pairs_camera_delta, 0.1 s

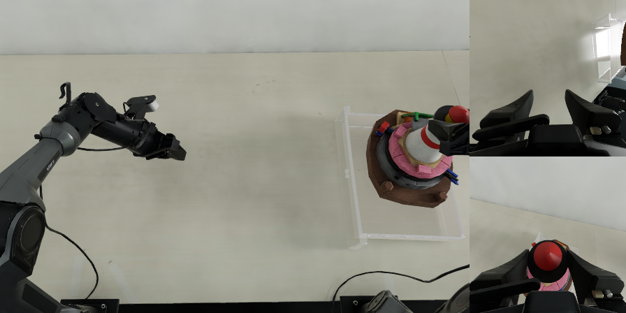R 394 -64 636, -27 -41 87, 95 -28 16, 66. L -144 -8 786, 54 32 78, 81 6 -58, 57. Camera 834, 0 -42 -91

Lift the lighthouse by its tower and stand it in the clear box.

R: position x=+7 y=+15 z=+28 rotation rx=-0.5 ry=-0.8 rz=+0.8 grip=-12 | L: position x=+0 y=+0 z=+0 rotation rx=+0.0 ry=+0.0 rz=+0.1 grip=+1
